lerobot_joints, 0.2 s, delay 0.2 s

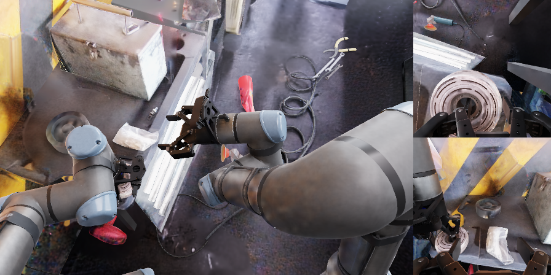R joints -60 -112 -131 29 135 -26, 447 73 1067, 15 90 -40, 99 -17 0, 88. L joints -74 -78 -145 -47 90 106, 326 203 932, 0 0 -100, -100 0 0, 54. Camera 34 -36 1805, 48 -1 -88, 1 -100 2
{"right_j1.pos": -60.0, "right_j2.pos": -112.2, "right_j3.pos": -131.4, "right_j4.pos": 28.7, "right_j5.pos": 134.7, "right_j6.pos": -26.3, "right_grip.pos": 100, "left_j1.pos": -74.4, "left_j2.pos": -78.1, "left_j3.pos": -144.7, "left_j4.pos": -46.9, "left_j5.pos": 90.2, "left_j6.pos": 105.5, "left_grip.pos": 61}

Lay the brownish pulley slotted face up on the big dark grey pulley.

{"right_j1.pos": -60.0, "right_j2.pos": -112.2, "right_j3.pos": -131.4, "right_j4.pos": 28.7, "right_j5.pos": 134.7, "right_j6.pos": -26.3, "right_grip.pos": 100, "left_j1.pos": -74.2, "left_j2.pos": -78.1, "left_j3.pos": -144.3, "left_j4.pos": -47.6, "left_j5.pos": 90.1, "left_j6.pos": 105.6, "left_grip.pos": 14}
